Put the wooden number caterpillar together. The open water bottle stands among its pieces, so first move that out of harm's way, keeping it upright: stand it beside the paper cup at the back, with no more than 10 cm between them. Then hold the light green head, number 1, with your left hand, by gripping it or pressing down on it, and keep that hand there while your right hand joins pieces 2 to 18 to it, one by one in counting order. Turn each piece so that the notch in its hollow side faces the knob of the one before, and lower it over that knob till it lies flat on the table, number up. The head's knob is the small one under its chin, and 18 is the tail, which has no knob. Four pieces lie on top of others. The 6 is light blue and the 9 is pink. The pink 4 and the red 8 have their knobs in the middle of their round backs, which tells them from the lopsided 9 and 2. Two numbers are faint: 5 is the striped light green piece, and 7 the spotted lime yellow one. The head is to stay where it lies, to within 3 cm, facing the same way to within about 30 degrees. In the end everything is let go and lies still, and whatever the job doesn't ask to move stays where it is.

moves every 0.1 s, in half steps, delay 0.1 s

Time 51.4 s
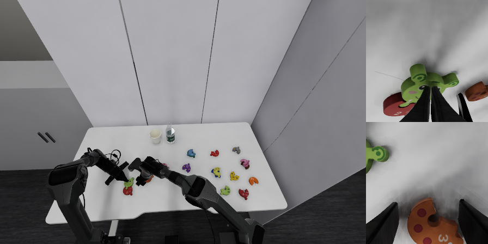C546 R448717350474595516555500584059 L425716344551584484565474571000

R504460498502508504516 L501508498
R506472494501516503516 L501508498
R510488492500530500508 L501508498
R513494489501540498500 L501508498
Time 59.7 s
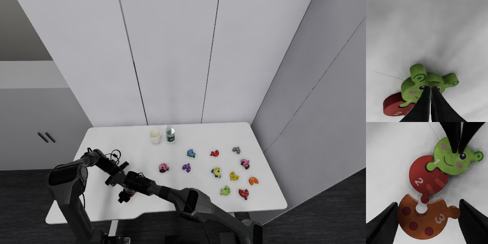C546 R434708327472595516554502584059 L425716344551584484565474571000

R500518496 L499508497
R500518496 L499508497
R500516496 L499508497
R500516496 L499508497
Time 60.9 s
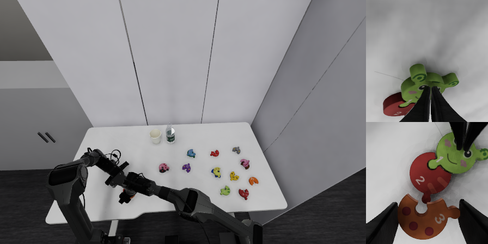C546 R434710326473595515553502585059 L425716344551584484565474571000

L499508497
L499508497
L501508498
R501502503 L501508498
R501502505 L499508497
R501506505 L499508497
R500508507 L499508497
R501510505 L499508497
R502514504 L499508497
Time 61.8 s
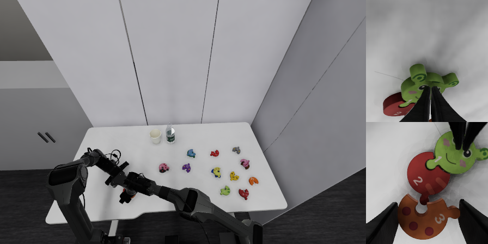C546 R435712327473595515553502585059 L425716344551584484565474571000

R501510503 L499508497
L501508498
R499496502 L501508498
R499496502 L499508497
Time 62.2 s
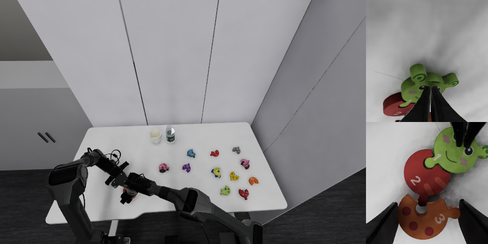C546 R435714327473595515553502585059 L425716344551584484565474571000

R499496502 L499508497
L499508497
L499510497
L499508497
R499498502 L499508497
R499500502 L499508497
R499504502 L499508497
R497506501 L499508497
R497508501 L501508498
R500510500 L499508497
R500510500 L499508497
R500510500 L499508497
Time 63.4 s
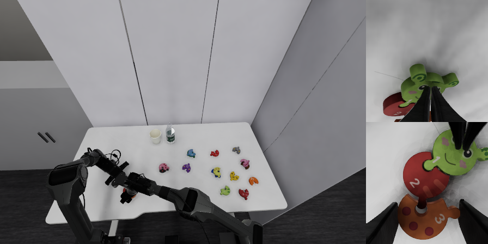C546 R435714328473595515553502585059 L425716344551584484565474571000

R501510498 L499508497
R501512498 L501508498
R501514498 L501508498
R501516498 L499508497
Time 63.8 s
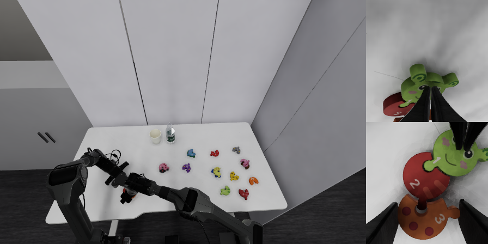C546 R434714328472595515553502585059 L425716344551584484565474571000

R503514499 L499508497
R503512499 L499508497
R503510499 L499508497
R503508499 L499508497
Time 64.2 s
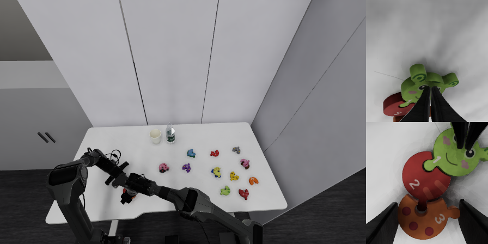C546 R434715328472595515553502585059 L425716344551584484565474571000

R501508498 L499508497
R501508498 L499508497
R501506498 L499508497
R501504498 L501508498
L499508497
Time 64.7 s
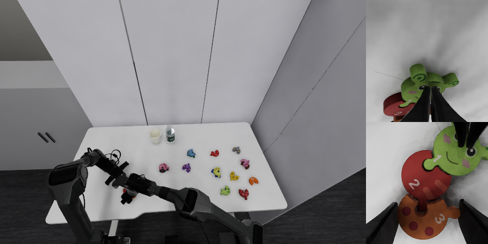C546 R435716328473595515553502585059 L425716344551584484565474571000

L499508497
R500506500501500503490 L499510497
R500510500504500505490 L499508497
R498508499507500509490 L499508497
R501506498507500509490 L499508497
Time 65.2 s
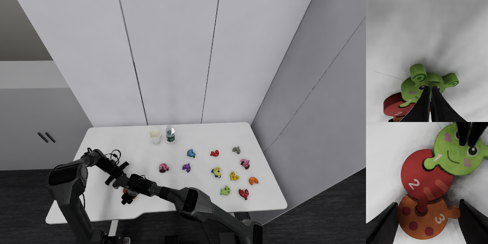C546 R435717327471594516552502585059 L425716344551584484565474571000

R501504498506500506514 L499508497
R501504498504500500508 L499508497
R502504497 L499508497
L499508497
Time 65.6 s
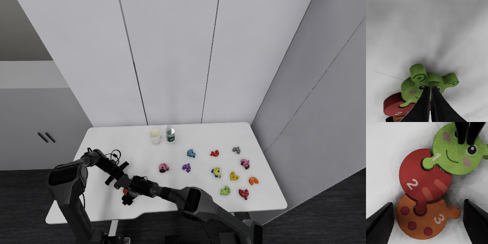C546 R435718328468593517553502585068 L425716344551584484565474571000

L499508497
L499508497
L499508497
R501490498 L499508497
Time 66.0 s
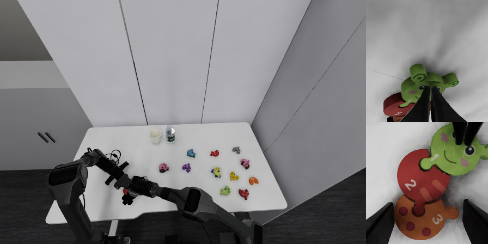C546 R435718328468593518553501585068 L425716344551584484565474571000

R501482498501500503500 L499508497
R500468500 L499508497
R500452500501500505500 L499508497
R519448507503496502500 L499508497
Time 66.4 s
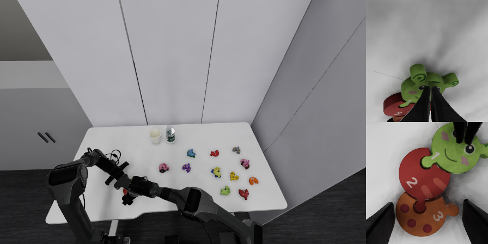C546 R435717328468593519553501585068 L425716344551584484565474571000

R539448512504492498500 L499508497
R564460517503486490500 L499508497
R579468528505482487500 L499508497
R585474532505480484500 L499508497
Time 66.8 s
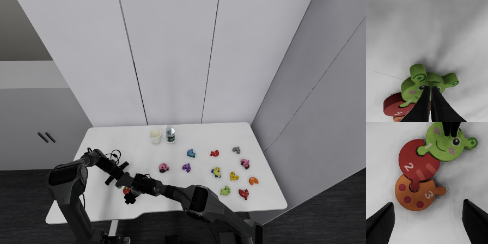C546 R442710328470594518549498587068 L425716344551584484565474571000

R585482532504480486500 L499508497
R585488530502480485500 L498508499
R586492528502482485500 L499508497
R561492523501486491500 L499508497
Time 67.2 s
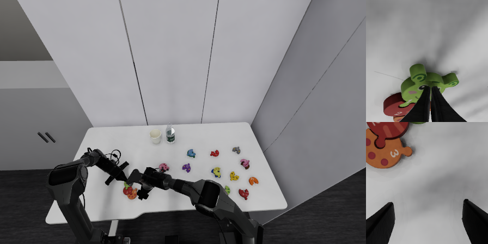C546 R456708332478596517538493592068 L425716344551584484565474571000

R561492523501488491500 L499508497
R567494524499486490500 L499508497
R580494527498484487500 L499508497
R561494523498488492500 L499508497
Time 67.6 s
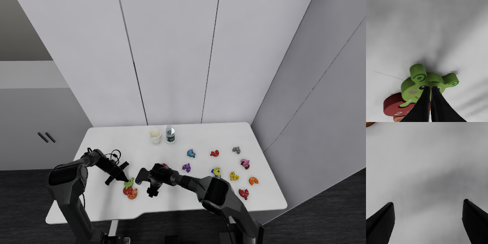C546 R468708335484597515530490595068 L425716344551584484565474571000

R562494521498488492500 L499508497
R569494520498488492500 L499508497
R584496522496486491500 L499508497
R563496519497490493500 L499508497
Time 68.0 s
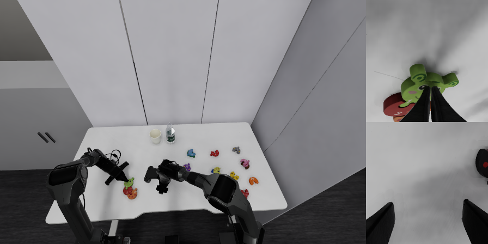C546 R477708338488598514524489597068 L425716344551584484565474571000

R562496521497490493500 L498508499
R567494521496490495500 L501508498
R582496523495488492500 L499508497
R563496519496492495500 L499508497
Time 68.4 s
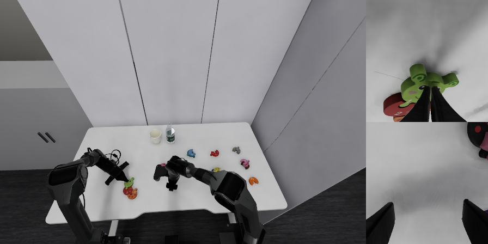C546 R489708341493599512517490598068 L425716344551584484565474571000

R562496516496492495500 L499508497
R569496518496492495500 L499508497
R583496521494492494500 L499508497
R562496516495494497500 L499508497
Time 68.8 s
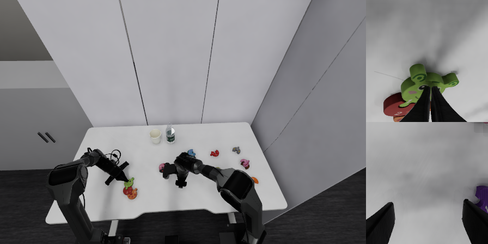C546 R502708344497600509511491599068 L425716344551584484565474571000

R562496516495494497500 L499508497
R570496516495494497500 L499508497
R584498520495494497500 L499508497
R563498515494496499500 L499508497
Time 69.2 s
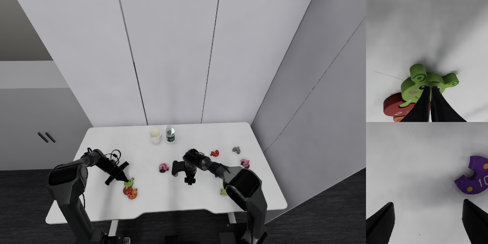C546 R513708347500600507507493599068 L425716344551584484565474571000

R563498515496496500500 L499508497
R570496516496494500500 L499508497
R582496519494494499500 L499508497
R562496516 L499508497
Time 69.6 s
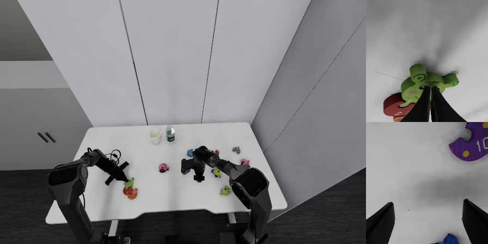C546 R525708350502600505505495600068 L425716344551584484565474571000

R562498516 L499508497
R568498515496498502500 L499508497
R582498519495498501500 L499508497
R562498514 L499508497
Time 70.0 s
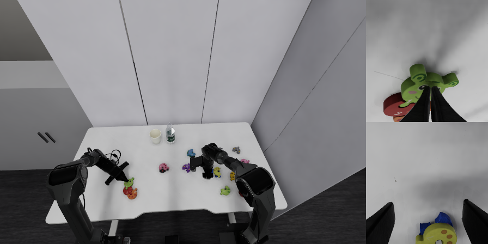C546 R534708353502600503503497600068 L425716344551584484565474571000

R562496514 L499508497
R568496515499498502500 L499508497
R580496518499498502500 L498508499
R562498514 L499508497
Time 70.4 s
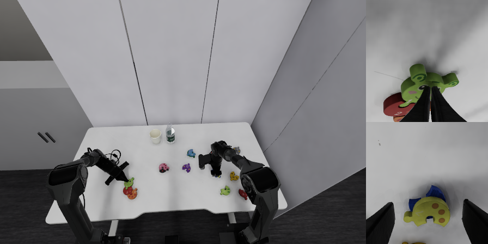C546 R546707356502600502502498600068 L425716344551584484565474571000

R562498514498496503500 L499508497
R570498516 L499508497
R581498520 L499508497
R561496518 L499508497
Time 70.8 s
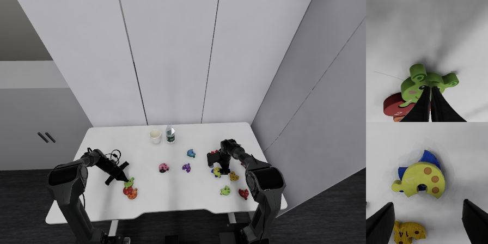C546 R557707358502600501500499600068 L425716344551584484565474571000

R559498522502496501500 L499508497
R567498524 L499508497
R580500527503496502500 L499508497
R562500521 L499508497
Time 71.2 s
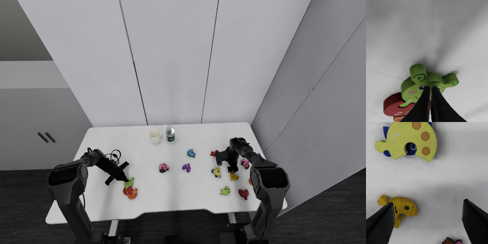C546 R570707361502600502499498600068 L425716344551584484565474571000

R561500523503494502500 L499508497
R567500524502494501500 L499510497
R580500529503494502500 L499508497
R564500522 L499508497
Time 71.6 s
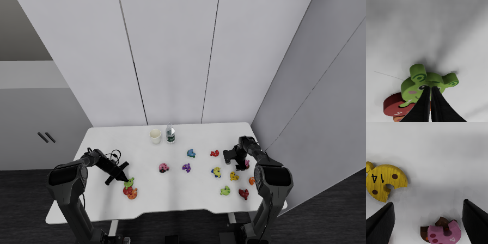C546 R581707364503600503496497600068 L425716344551584484565474571000

R556500519503494502500 L499508497
R548502517503494502500 L499508497
R547502519503494502500 L499510497
R542502516 L499508497
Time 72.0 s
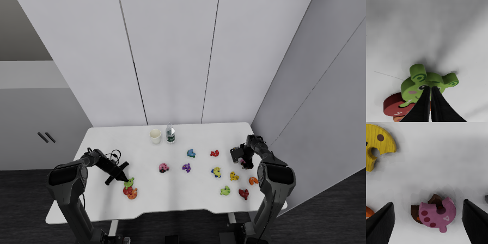C546 R591707367503600505493495600068 L425716344551584484565474571000

R534500513502498501500 L499508497
R523500512 L499508497
R520500510 L499508497
R518502509502498501500 L499508497
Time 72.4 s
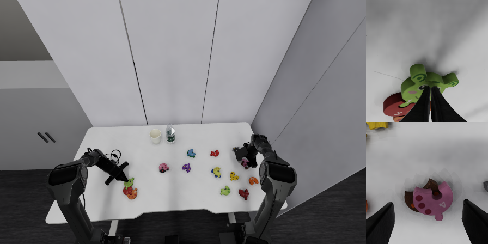C546 R596707369504600506492494599068 L425716344551584484565474571000

R521502508 L499508497
R521502508 L499508497
R523500509 L499508497
R518500509 L499508497
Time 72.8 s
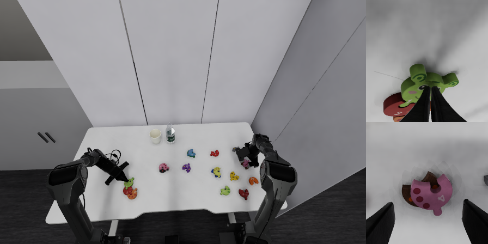C546 R598708370504600507490494599068 L425716344551584484565474571000

R513500505 L499508497
R506500501 L499508497
R504502500 L499508497
L499508497
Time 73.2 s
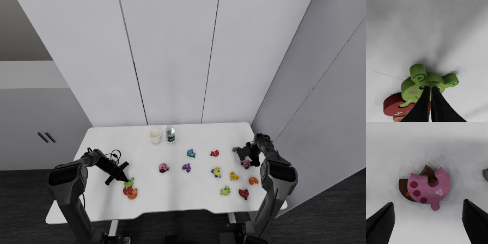C546 R600707370504600507490493599068 L425716344551584484565474571000

L499508497
L499508497
L499510497
L499508497
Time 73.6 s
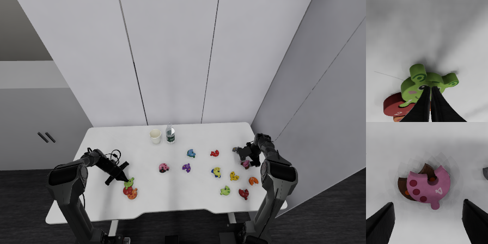C546 R601708371503600507491493599068 L425716344551584484565474571000

L499508497
L499508497
R490506501500504500495 L499508497
R483512501499508502495 L499508497
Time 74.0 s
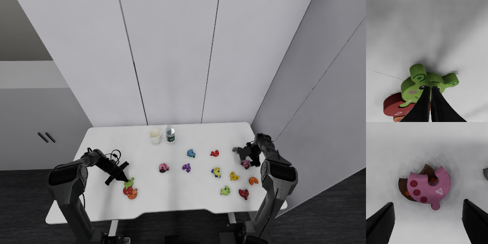C546 R601708370503600507491493599067 L425716344551584484565474571000

R475528503493514503500 L499508497
R470542503491518504500 L499508497
R475536503493514503500 L499508497
R484526504495508501500 L499508497
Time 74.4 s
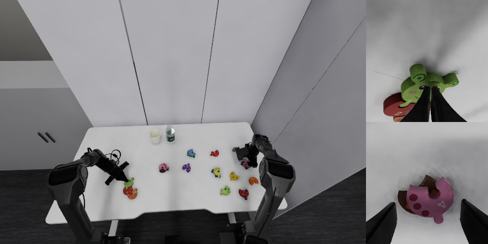C546 R598711370502600504497496600063 L425716344551584484565474571000

R492518505 L499508497
R494514506 L499508497
R495512504498502499500 L499508497
R494506506 L499508497
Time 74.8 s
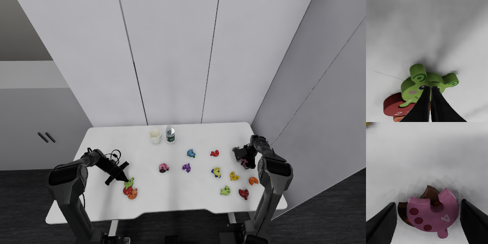C546 R597715370501600500500500600063 L425716344551584484565474571000

R494504506 L499508497
R494500506 L499508497
R495500504 L499510497
R495500504501500498492 L499508497
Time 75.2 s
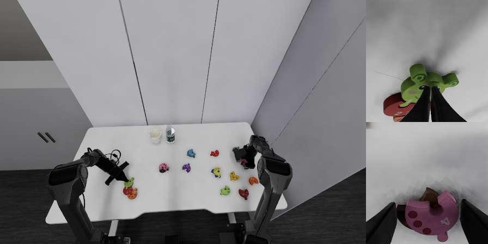C546 R597716370500600500501500600063 L425716344551584484565474571000

R495500504501500498492 L499508497
R496500502501500498485 L499510497
R499500502501498498485 L499508497
R501500503501498498485 L499508497
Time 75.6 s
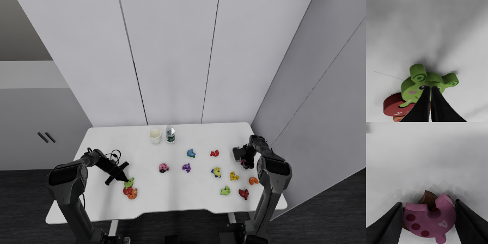C546 R596716371500600500501500600050 L425716344551584484565474571000

R502500501500498500485 L499508497
R502500501500500500492 L499508497
R502500501500500500492 L498508499
R502492501503500499492 L499508497
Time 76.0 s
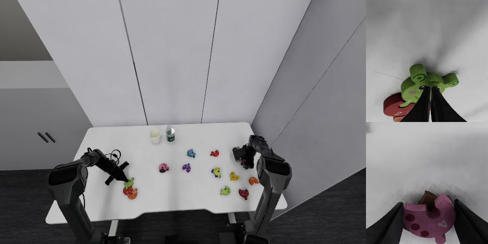C546 R596716371501600500501500600049 L425716344551584484565474571000

R502484501505500499490 L499508497
R502470501508500498490 L499508497
R501458498510500499490 L499508497
R501466498508500498490 L499508497
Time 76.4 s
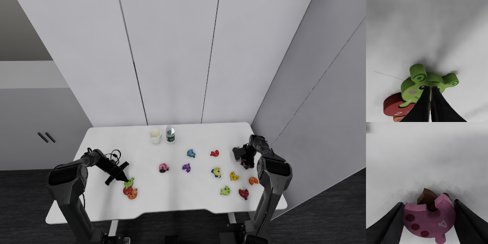C546 R596714371501600502501498600049 L425716344551584484565474571000

R500480496 L499508497
R499492495 L499508497
R500496493 L499508497
R499496495 L499508497
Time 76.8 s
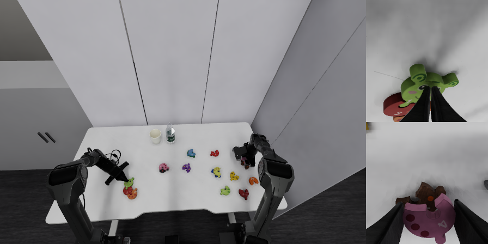C546 R596711371502600504501496600049 L425716344551584484565474571000

R499496495 L499508497
R499496497 L499508497
L499508497
L499508497
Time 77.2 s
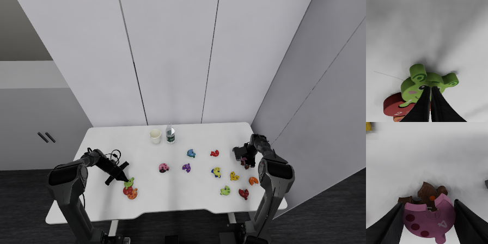C546 R596711371502600504501496600049 L425716344551584484565474571000

L498508499
L499508497
R484498495497498501490 L499508497
R469494493 L499508497
R443492487 L499508497
R424490483496500502490 L499508497
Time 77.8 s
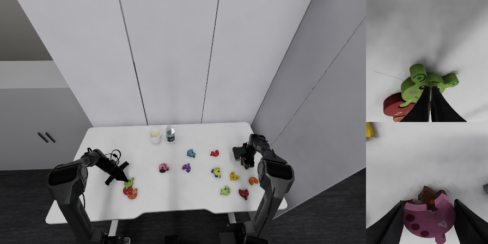C546 R593710370502600504499496600049 L425716344551584484565474571000

R428492485 L499508497
R424496483493500503490 L499508497
R421498481493498503490 L499508497
R414500476492498502490 L499508497
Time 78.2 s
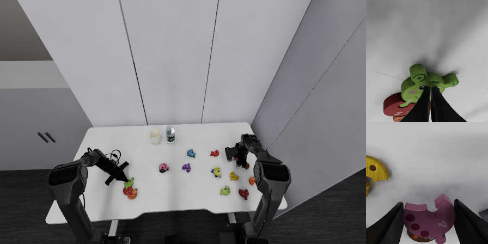C546 R581709369501600504498496600049 L425716344551584484565474571000

R435500480492500502490 L499508497
R433500479493500500490 L499508497
R427502477493498500490 L499508497
R418502474493498500490 L499508497
